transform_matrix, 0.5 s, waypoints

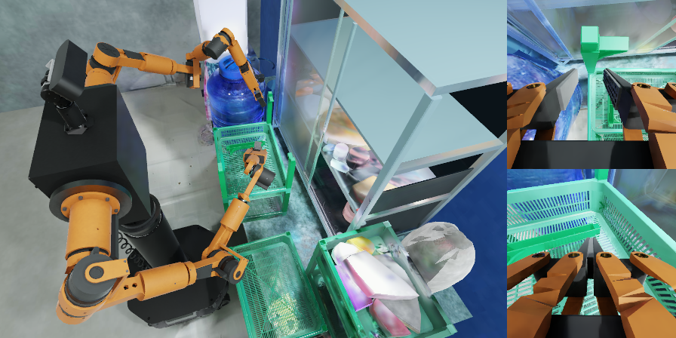R 521 201 228, 33 72 -61, 91 -42 0, 0. L 567 331 387, 39 -3 -92, -8 -100 0, 38. Camera 271 -599 1195, 16 58 -80, 96 -27 0
right matrix: 0.256 0.907 0.335 0.521 0.557 -0.422 0.715 0.201 0.790 0.004 -0.613 0.228; gripper: 0.000
left matrix: 0.918 -0.082 0.389 0.567 -0.075 -0.997 -0.034 0.331 0.390 0.002 -0.921 0.387; gripper: 0.038

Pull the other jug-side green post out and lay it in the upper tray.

right matrix: 0.246 0.911 0.331 0.520 0.556 -0.412 0.722 0.206 0.794 0.006 -0.608 0.211; gripper: 0.001
left matrix: 0.847 -0.084 0.525 0.596 -0.072 -0.996 -0.043 0.328 0.527 -0.001 -0.850 0.372; gripper: 0.000
